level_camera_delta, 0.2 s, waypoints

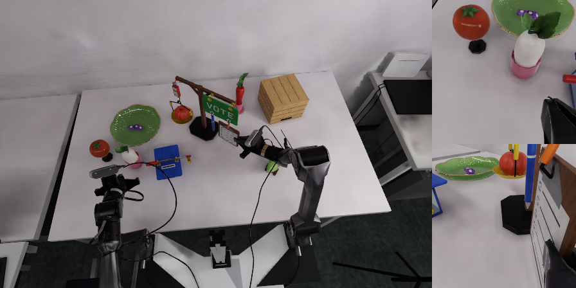R 70 944 551, -79 26 55, 57 1 82, 5. L -367 830 329, -23 66 71, 96 2 29, 0. Camera 1034, -2 87 49, 100 3 0

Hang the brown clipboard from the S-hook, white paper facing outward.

R498502498501500500495 L500500500
